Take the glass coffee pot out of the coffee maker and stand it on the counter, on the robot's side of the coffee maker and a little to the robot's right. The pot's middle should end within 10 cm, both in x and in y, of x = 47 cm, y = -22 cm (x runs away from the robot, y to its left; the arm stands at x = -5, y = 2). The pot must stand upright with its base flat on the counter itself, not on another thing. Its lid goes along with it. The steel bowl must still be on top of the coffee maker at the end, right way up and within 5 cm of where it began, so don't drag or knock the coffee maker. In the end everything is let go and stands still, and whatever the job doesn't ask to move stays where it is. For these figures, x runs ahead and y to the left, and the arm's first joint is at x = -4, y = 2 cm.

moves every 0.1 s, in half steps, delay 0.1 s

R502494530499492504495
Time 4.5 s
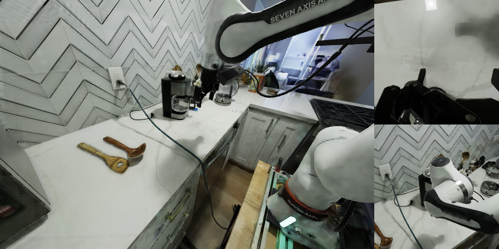C533 R525556382502598522430517430088e619476295

R502490559500482510495
R504484587499474515500
R501486575498478513500
R496486578499476515500
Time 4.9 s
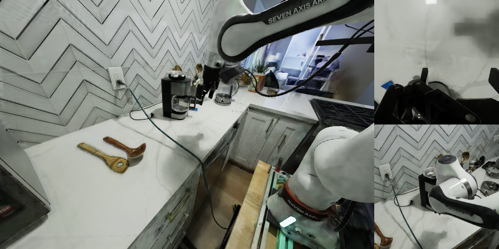C533 R527555391496597522436515425083e619476297

R488484582499474515500
R486482593497470517500
R487484576497476515500
R486486580499474515491
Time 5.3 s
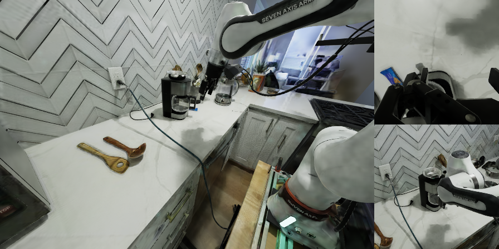C533 R528553403487597521445510417083e618476301

R483486585499472515491
R483486595499470516494
R484488581499476515500
R481492588501474514496
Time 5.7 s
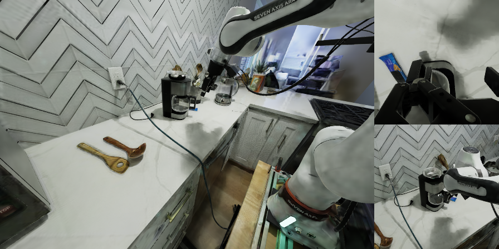C533 R528552414478596518455506411075e615476307

R478494592501472514495
R477496597501470516500
R479496588501476514500
R477506576502478512500
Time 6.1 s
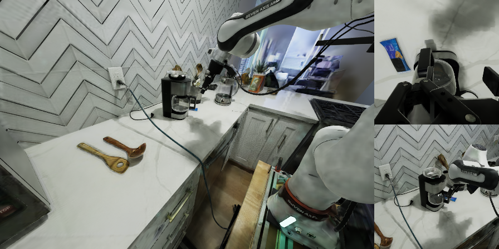C533 R527553425469594514466502406070e610476314

R474512562502480510500
R472514551502482510500
R475512546502484508500
R478508541502486508500
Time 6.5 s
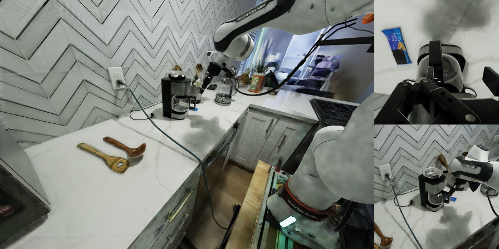C533 R525556431464593511474501404070e604477320

R481504537501488506500
R484502532501490506500
R485502528501490506500
R485502528501490506500
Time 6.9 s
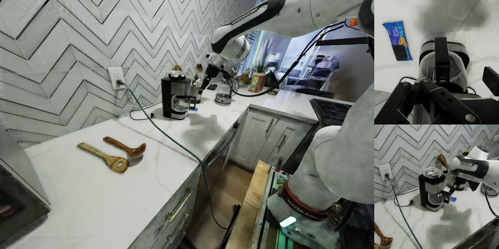C533 R524558435461592510478501402070e601478323

R487502525501492506500
R490498522501494504500
R491494518501494504500
R493492514
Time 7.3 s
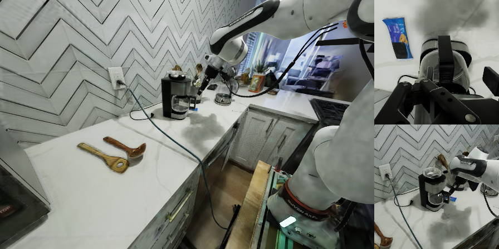C533 R523559437460591509480501402070e599478325

R494490511
R496490511
R496490511
R498492509
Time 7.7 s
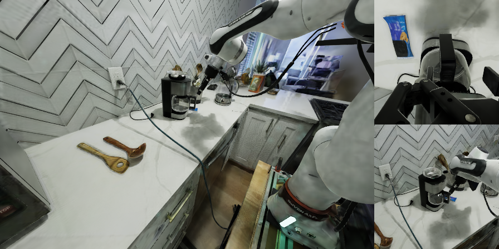C533 R522558438459591509481501402070e599478325

R497496505
hold
hold
hold
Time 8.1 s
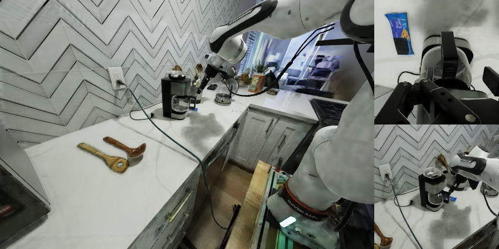C533 R522558438459591509482501402070e598479326

hold
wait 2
R485524505
R469546510500498500500
R464554514
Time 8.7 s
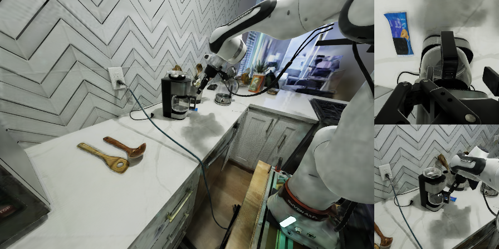C533 R521560438458591507483500402070e597479327

R463560518
R465556519
R469548519
R473540518
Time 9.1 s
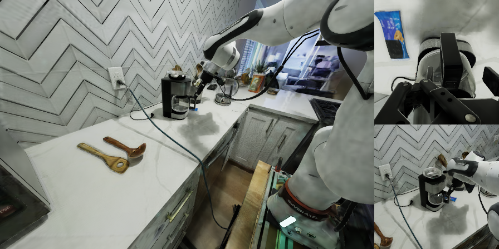C533 R516569439459591506484499401070e592481330

R478530515
R482524514
R484518511
R486516511
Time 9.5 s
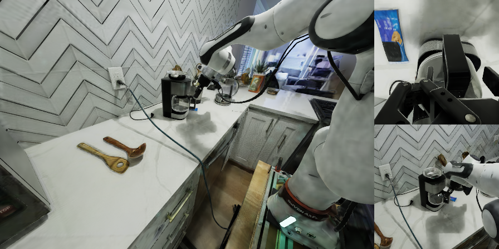C533 R514573440459591506484499401070e590482332

R486516509
R487514509
R489514508
R489512508
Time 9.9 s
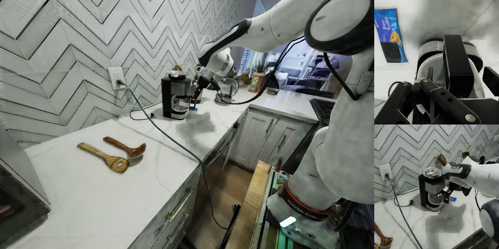C533 R513575440459591506484499401070e588483333

R491508508
R491506508
R493502507
R493502507
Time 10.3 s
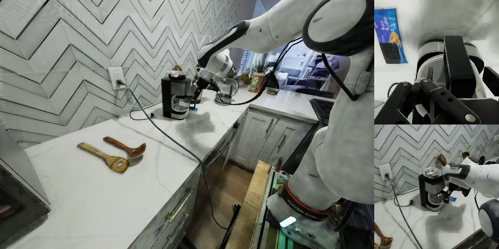C533 R512576440459591506484499401070e588483333

R493500507
R495500507
R497502505
R498502502
hold
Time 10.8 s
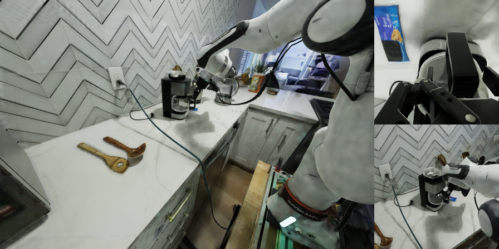C533 R511576441459591508483501401070e588483333

hold
R504502499
R504502499
R504502497
R504502497
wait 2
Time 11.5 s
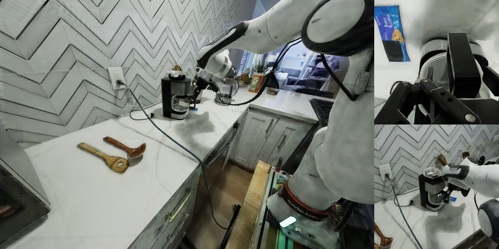C533 R512576441459591508483501401070e587484333

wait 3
R504496497
R507496496
R507496496500498500460
R505494497500498500460
R503494495500498500460
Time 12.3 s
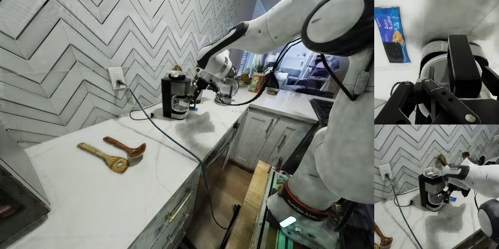C533 R512577442459591508483501402057e588484333

R503494495500498500460
R503494495500498500460
R503494495500498500462
R503496495500498500471
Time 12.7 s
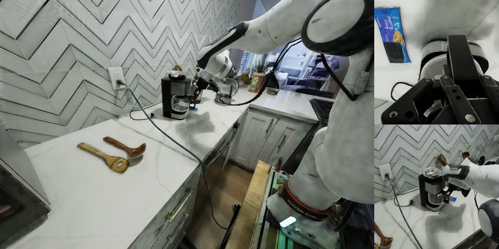C533 R512577442459591508483501401026e588484333

R503496495500498500474
R503496495500498500474
R501496496500500500474
R502496498
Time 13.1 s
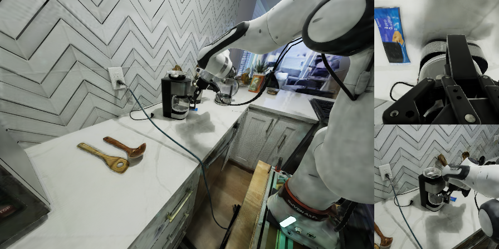C533 R512577441459591508484501401026e588483333

R500496498
R500496500
R500496500
R498488500
R498482500
R498482500
R498484500
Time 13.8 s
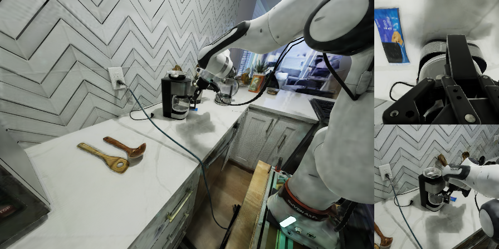C533 R512576441458591508483501401026e588483333

R500486500
R500490500
R498492500
R498494502
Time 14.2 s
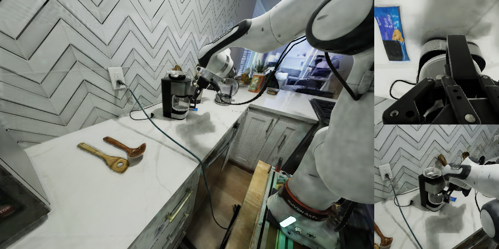C533 R513575441458591508484502401026e589483332

R498496502
R497498505
R497500505
R497500505
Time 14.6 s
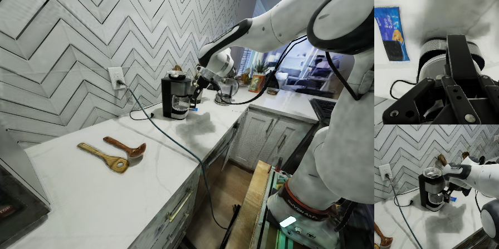C533 R513574440459591508483501401026e589483332

R497500505
R499502504
R498502502
R498504502
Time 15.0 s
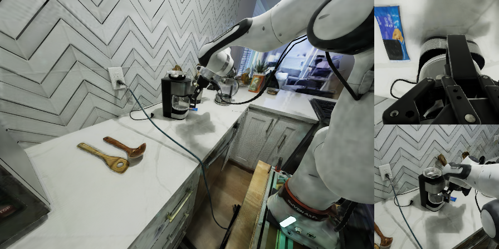C533 R513574441459591508483501401026e590483332

R498504502
R524504499
R550504496
R580504490
R600502481
R604498470
R606494460
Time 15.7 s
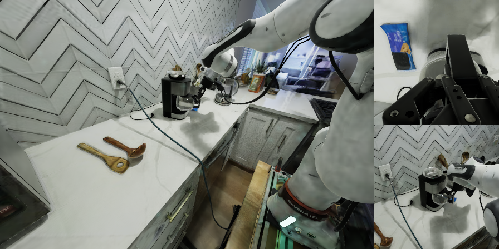C533 R523575442460591509481501402026e593481331

R605492454501494504490
R599494453501494504490
R598498451501494504490
R598502451501494504490
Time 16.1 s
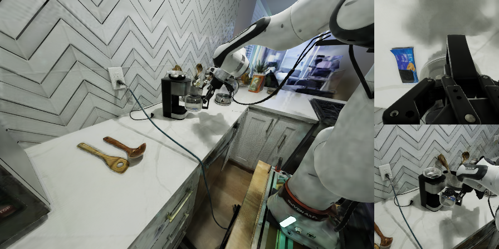C533 R538575440460591508481501402026e600479327

R594504450501494504490
R590516449501494504490
R581526449501494504490
R572532451503494504490
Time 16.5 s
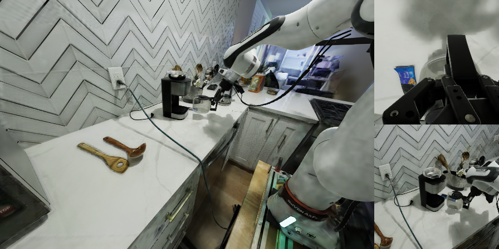C533 R551577436460592507482500402026e605477323

R554528456503496504490
R538528466505496503490
R525528472507496503490
R518528478507496505490
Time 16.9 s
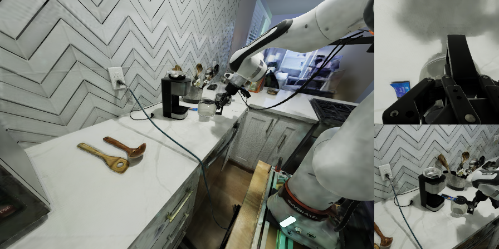C533 R557582432460592506482499402026e608477321

R516526480507498505490
R513520485505498505490
R508516488506498507490
R504516491506498507490
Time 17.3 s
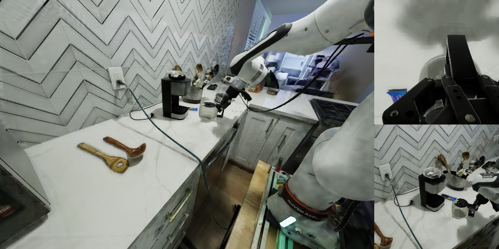C533 R559585430462592506483499401026e608477321

R501518494506500507490
R501518494506500507490
R499520496506500507490
R499516496505500505490
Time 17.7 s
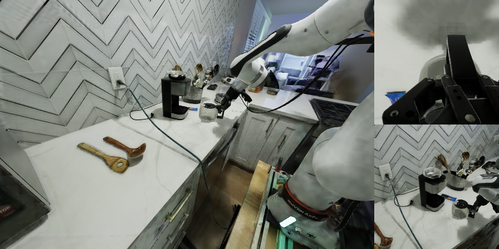C533 R560587429461592506483499401026e608477321

R500512498505500505490
R500508498505500505490
R498508498505500505490
R498506498505500505490
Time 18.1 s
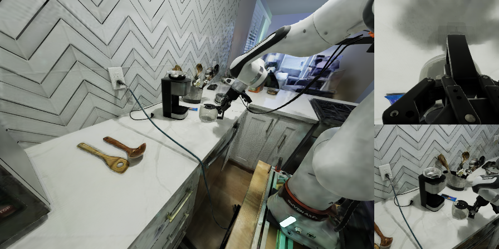C533 R560587429461592506483499401026e608477321

R498506498505500505490
R499506496505500505490
R499504496
R499500496
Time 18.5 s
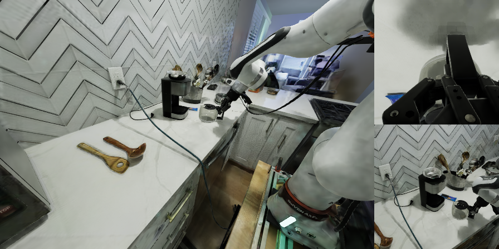C533 R560589430459591508483501401026e608477321

R497498495
R499496494
R499496494
R499496496
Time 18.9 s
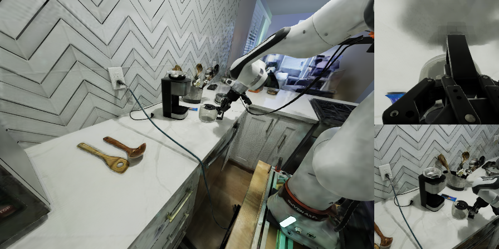C533 R559589429459591508483501401026e608477321

hold
hold
hold
hold
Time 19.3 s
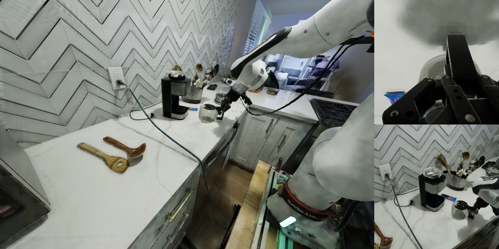C533 R559588429459591508483501401026e609477320

hold
hold
hold
R500500502498500500539
R500500502498500500539
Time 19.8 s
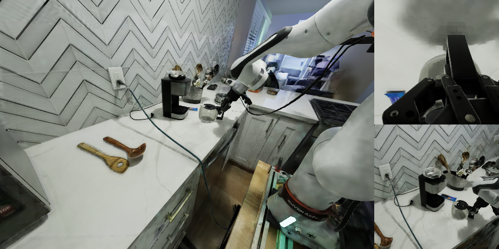C533 R559588429458591508483501401026e609477320

R500500502498500500539
R502506500498500498530
R502512498498498498521
R502514498497498496512
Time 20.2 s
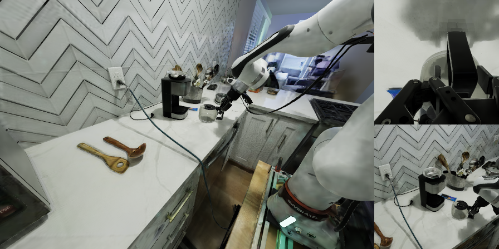C533 R559587430458590509483502401061e610477320

R502514498
R502514498
R502512500
R502508502
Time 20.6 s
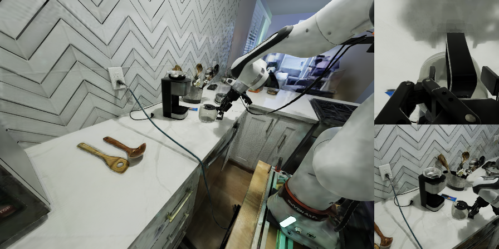C533 R559588429458591508483501401065e609477320

hold
hold
R501496504
R500496502
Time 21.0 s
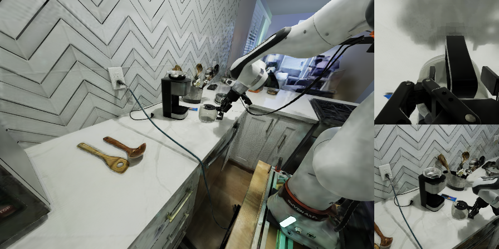C533 R559589429459591508483501401065e609477321

R514470499
R526444497
R545406493
R558376486
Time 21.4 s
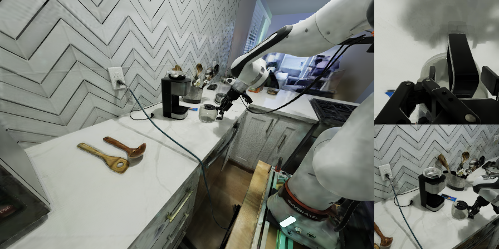C533 R561584430460591507486502401065e611476319

R561370481499506504500
R557376478499506504500
R538418478498506502500
R521456483
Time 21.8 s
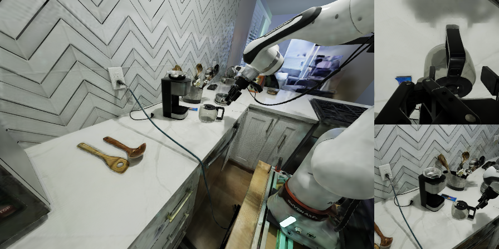C533 R570566429458591508485502401065e617476312

R507486486
R504500491
R503502493
R503502493
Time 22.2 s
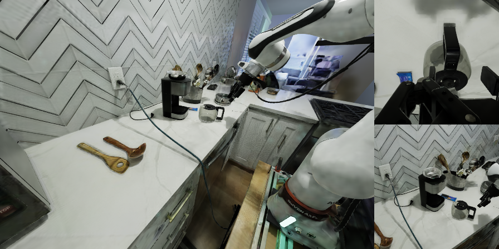C533 R570564428458591508485501401065e619476309

R503502493
R501502494
R501500494
R501500496
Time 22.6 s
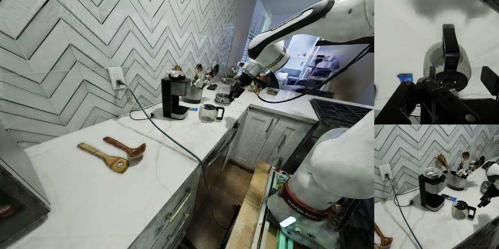C533 R570565428459591507483500401065e619476309

R501498496
R502498498
hold
hold
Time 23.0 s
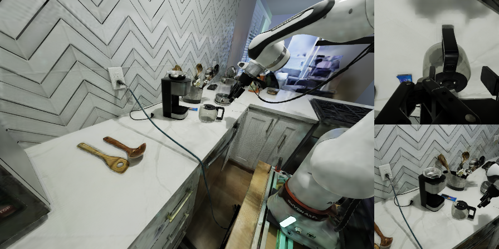C533 R571565428459591507483500401065e619476309

hold
hold
hold
hold
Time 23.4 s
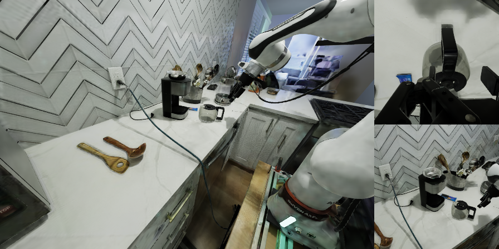C533 R571564427459591507483500401065e620476309

hold
hold
hold
hold
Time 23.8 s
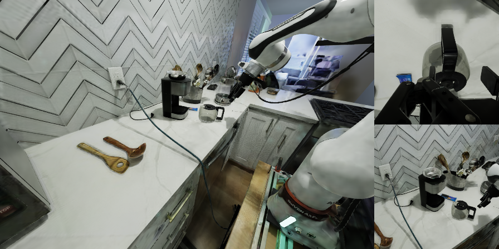C533 R570564427459591507483500401065e620476309

hold
hold
hold
hold
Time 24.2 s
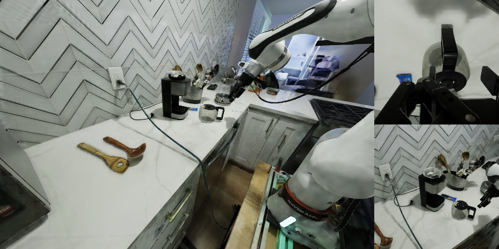C533 R571564427459591507483500401065e620476309

hold
hold
hold
hold
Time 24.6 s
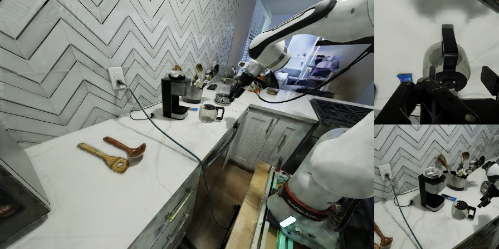C533 R571564427459591508483501401065e620476309

done
